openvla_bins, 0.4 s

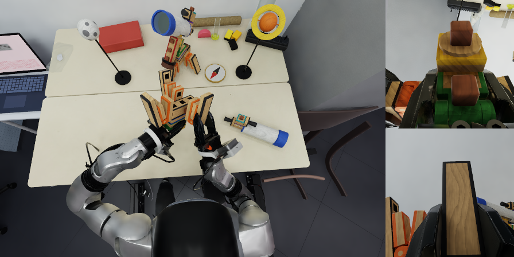R 24 -34 421, -21 -91 -37, 68 -41 61, 31. L -39 -30 494, 71 -58 41, -71 -57 42, 31. Camera 703, 0 -27 -96

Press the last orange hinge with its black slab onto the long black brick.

126 126 132 130 127 130 60 127 127 128 129 127 128 62
